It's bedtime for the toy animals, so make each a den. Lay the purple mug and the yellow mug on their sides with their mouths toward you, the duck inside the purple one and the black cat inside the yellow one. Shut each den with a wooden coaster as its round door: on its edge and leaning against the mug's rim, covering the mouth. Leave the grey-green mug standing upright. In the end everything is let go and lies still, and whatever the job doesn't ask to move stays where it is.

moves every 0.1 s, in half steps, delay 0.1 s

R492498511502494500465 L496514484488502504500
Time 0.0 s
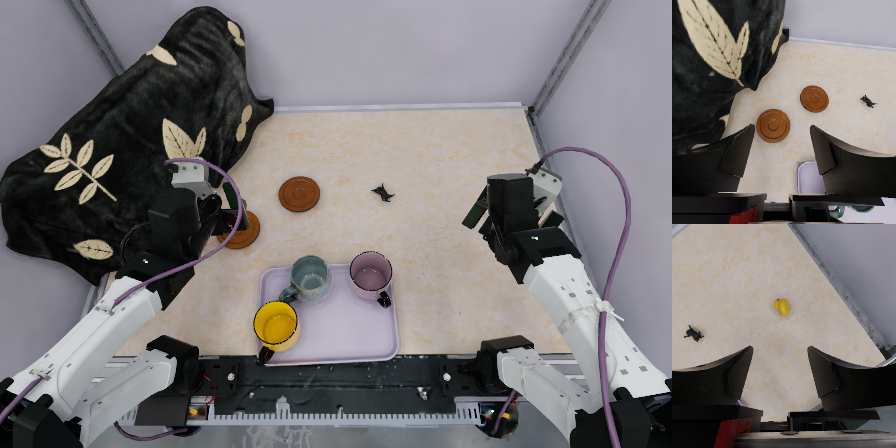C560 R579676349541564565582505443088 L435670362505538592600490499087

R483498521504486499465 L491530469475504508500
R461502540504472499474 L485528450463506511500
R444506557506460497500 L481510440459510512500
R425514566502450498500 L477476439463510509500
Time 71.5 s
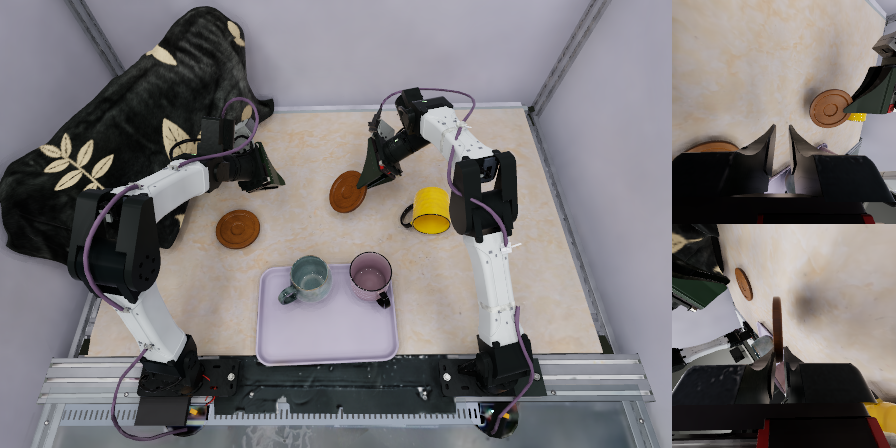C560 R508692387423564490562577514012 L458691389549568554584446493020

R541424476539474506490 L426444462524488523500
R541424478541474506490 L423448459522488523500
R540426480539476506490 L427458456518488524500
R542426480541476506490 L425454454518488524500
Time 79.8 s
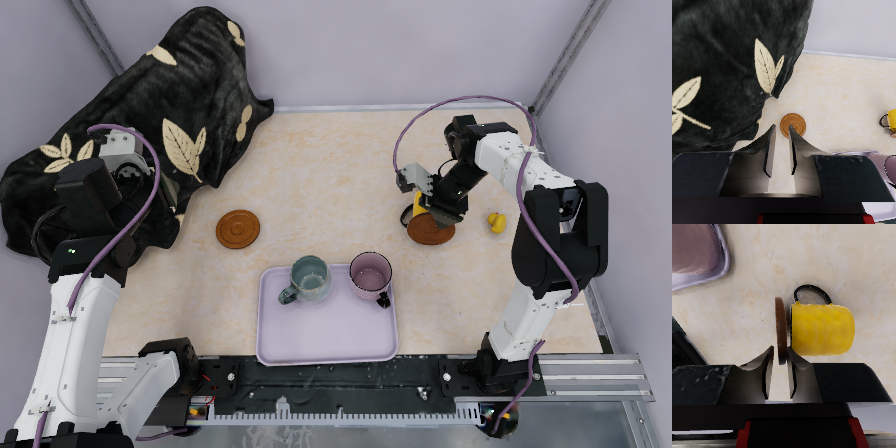C560 R552694361465593494515512598021 L415651360505541591600490499020

R499470494 L512496432483506496500
R501462490498500500500 L511472448498506498500
R502454486 L505456467508504499500
R504452483496500501500 L501456480510502501500
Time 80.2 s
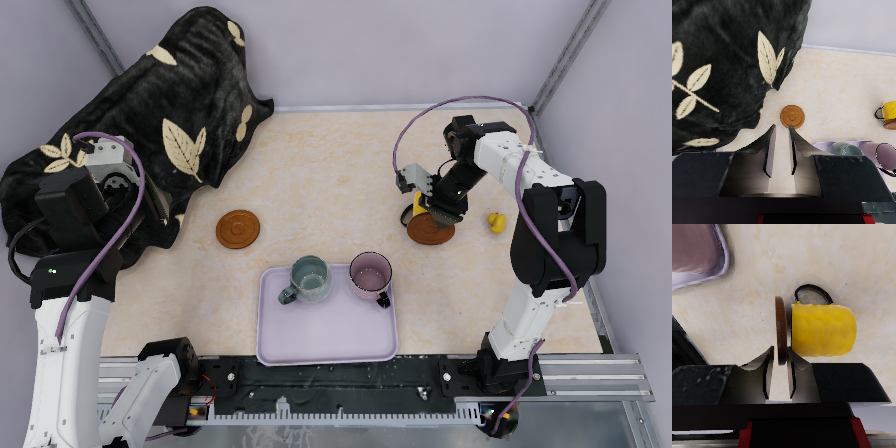C560 R552694361465593493515513598020 L415647351504542591600490500020

R505444481 L504466489510504501500
R508434483 L510484497504506499500
R511420476492502499500 L510504501498506498500
R511410466488502500500 L508508503496506499500
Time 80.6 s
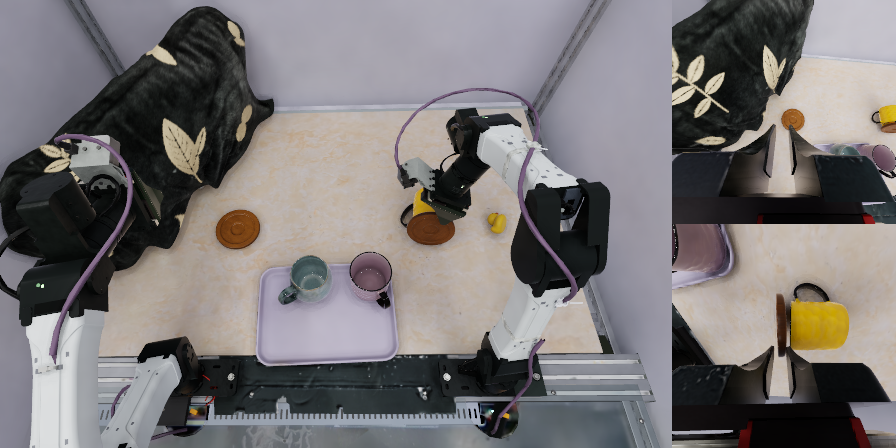C560 R552689362465593493514513598020 L414641348503537593600492501020

R508418475492508501500 L508508503498506498500
R506432489498514502500 L508506503498506498500
R503444504507520503500 L508504501
R500446516511526504500 L504506501
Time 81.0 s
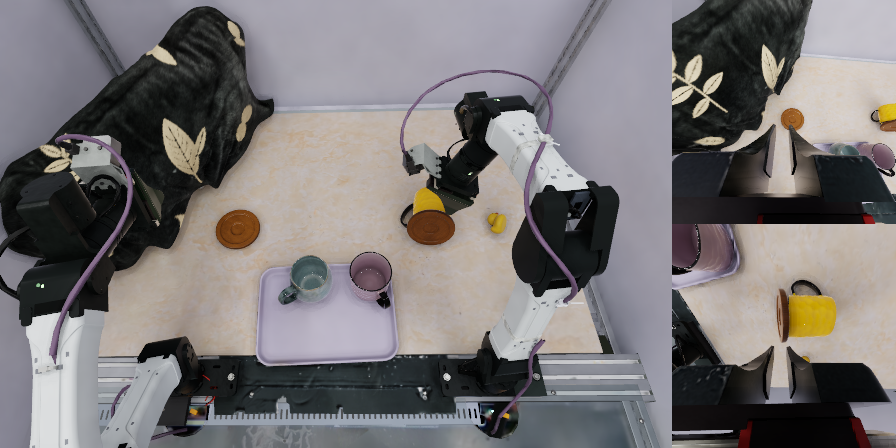C560 R554681363465593494516512598020 L415641348504537593600491499020

R508446513513536506500 L502504502
R516446510517546508500 L502502500
R527446504520552509500
R532444499520554511500
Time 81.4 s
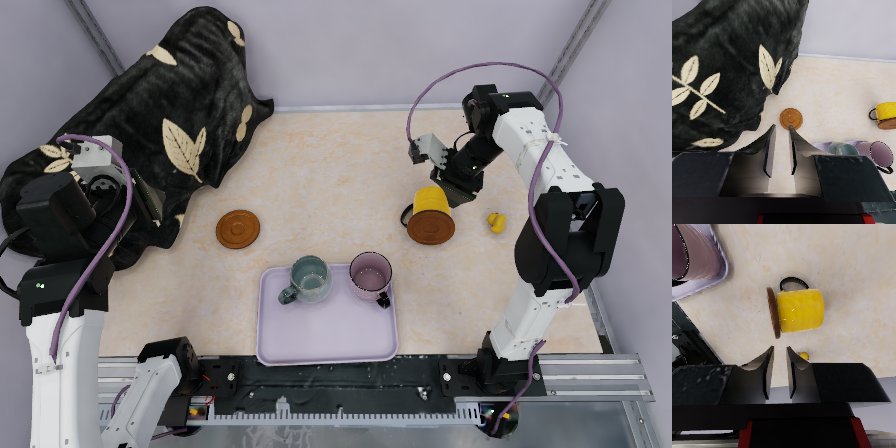C560 R556679366464593503529509595020 L415641348506537593600491498020

R534448497520554511500
R535454501520554513500
R535464503520554513500
R537464507520556513500
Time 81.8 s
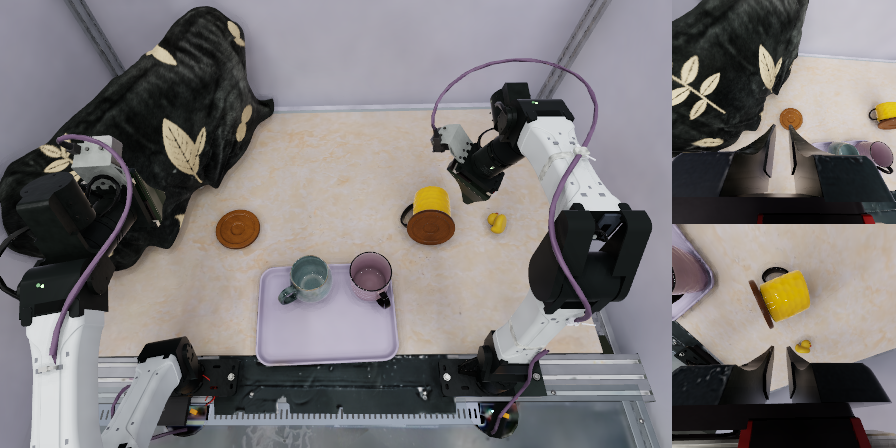C560 R564675367465592518551503586020 L415641348506537593600491498020

R540464510522556515500
R542466514524556515500
R544472514526554514500
R545474516528554512500
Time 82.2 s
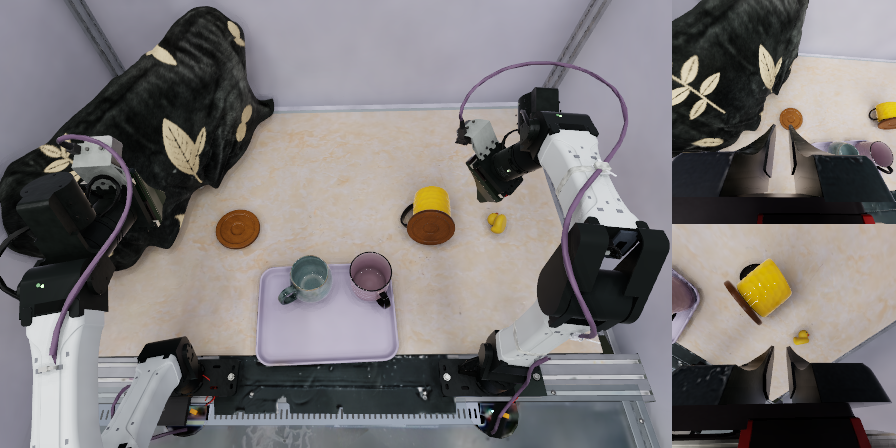C560 R573675368469589533571499571020 L415641348506537593600491498020

R545480520530554512500
R546482524530554512500
R548488527532556511500
R551492531534556509500
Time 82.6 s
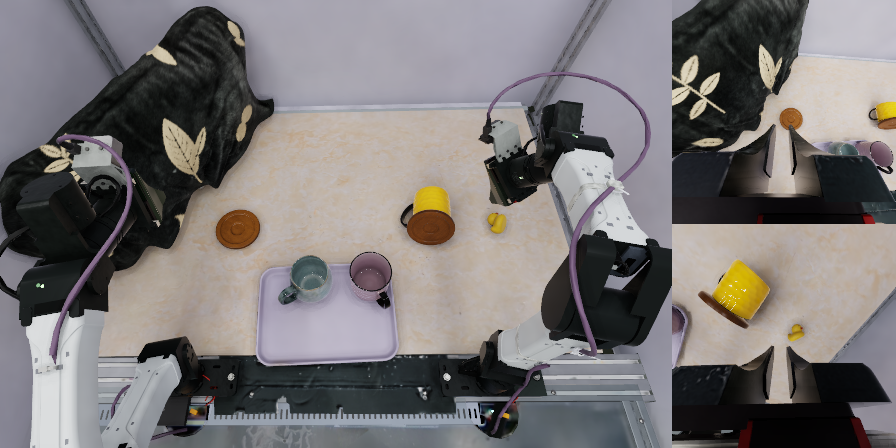C560 R580678369475585546586497552020 L415641348506537593600491498020

R551500531533558507500
R551500533535558507500
R550506537539558506500
R548508539541556506500
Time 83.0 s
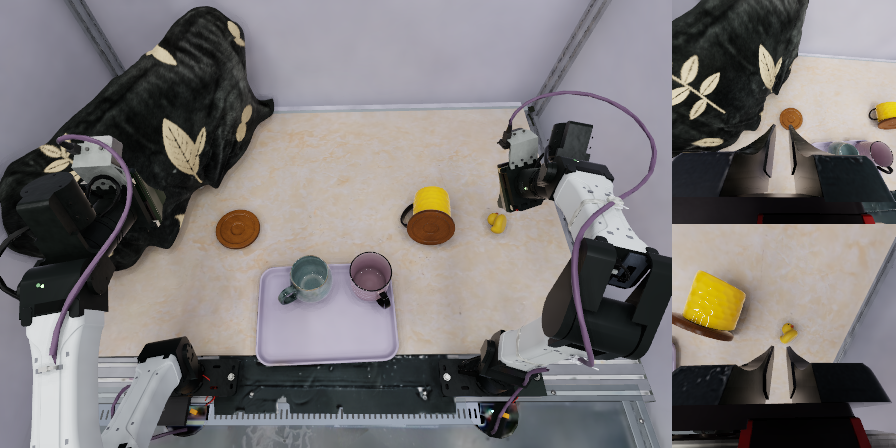C560 R588685370485581557596497529020 L415641348506537593600491498020

R536490537537544503500
R522482525527530502500
R511476517520520501500
R502486502512514502500
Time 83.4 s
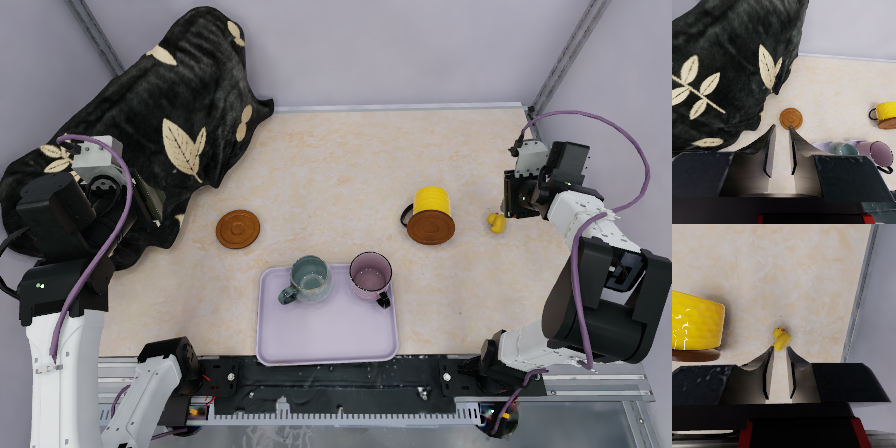C560 R592691372495576565599497512020 L415641348506537593600491498020

R499494490507510503500
R499490490507508503500
R499486494507508503500
R499486496507508503500
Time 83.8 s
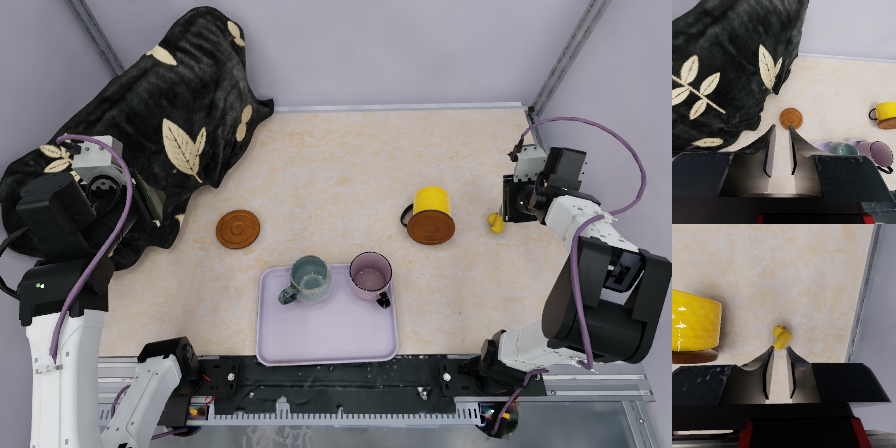C560 R592694370495577564600498509020 L415641348506537593600491498020

R497486496507508503500
R497490494507508503500
R497492492507508503500
R497486496506506501500
